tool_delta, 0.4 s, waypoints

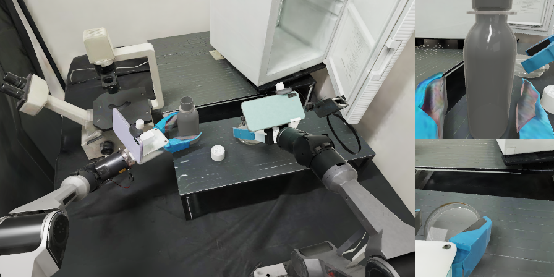R 135 596 568, -22 57 79, 96 -1 28, 96. L -56 573 563, 81 0 59, 59 -1 -81, 74. Camera 776, 0 75 66, 100 1 0

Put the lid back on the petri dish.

R502500515500500501499 L500500500500500500501
